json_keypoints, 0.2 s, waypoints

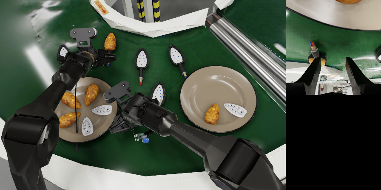R 341 121 15, 29 19 -94, -56 83 0, 66. L 566 260 42, 66 4 -75, -6 100 0, 46. Camera -12 -6 856, 46 10 -88, 4 -99 -10
{"right": {"points": [306.6, 97.3, 127.9, 365.3, 84.9, 15.4, 317.2, 156.3, 15.3]}, "left": {"points": [486.3, 255.0, 132.4, 563.7, 292.3, 42.5, 567.4, 226.8, 42.4]}}

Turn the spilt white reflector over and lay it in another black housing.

{"right": {"points": [306.6, 97.3, 127.8, 362.9, 88.3, 15.3, 319.4, 152.9, 15.3]}, "left": {"points": [486.3, 255.1, 132.4, 563.7, 292.9, 42.5, 567.5, 226.7, 42.4]}}
